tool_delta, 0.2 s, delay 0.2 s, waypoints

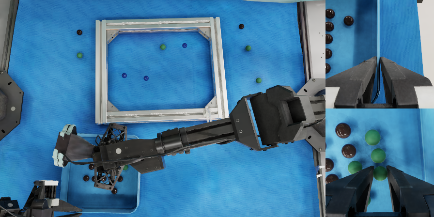R -112 768 39, -16 99 4, 20 -1 98, 14. L -184 730 -96, 73 68 -1, -2 0 -100, 3. Camera 791, 3 98 21, 100 -3 0

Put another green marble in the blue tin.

R499501501500500501512 L500500501500500500497
